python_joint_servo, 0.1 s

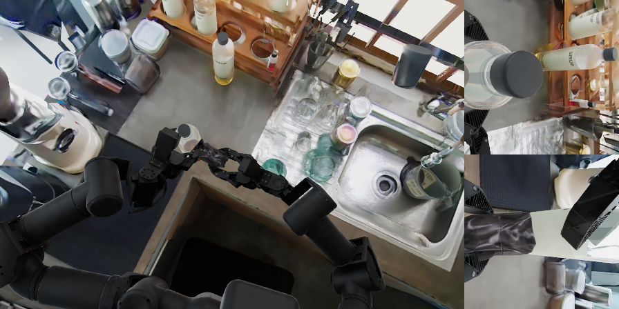R joints -47 -13 50 -113 -34 61 26, 403 222 157, 9 86 -50, 99 -10 1, 44. L joints 80 80 99 -142 131 42 50, 414 306 253, 74 -7 -66, -10 -99 0, 67. Camera 217 104 1253, 19 7 -98, 37 -93 0
right.servo_j([-0.813, -0.235, 0.867, -1.970, -0.589, 1.065, 0.448])
right.gripper.move(0.044)
left.servo_j([1.392, 1.388, 1.722, -2.470, 2.292, 0.735, 0.866])
left.gripper.move(0.067)

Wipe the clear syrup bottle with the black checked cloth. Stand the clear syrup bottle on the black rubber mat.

right.servo_j([-0.796, -0.263, 0.910, -1.946, -0.592, 0.993, 0.437])
right.gripper.move(0.000)
left.servo_j([1.393, 1.387, 1.722, -2.471, 2.294, 0.739, 0.858])
left.gripper.move(0.027)
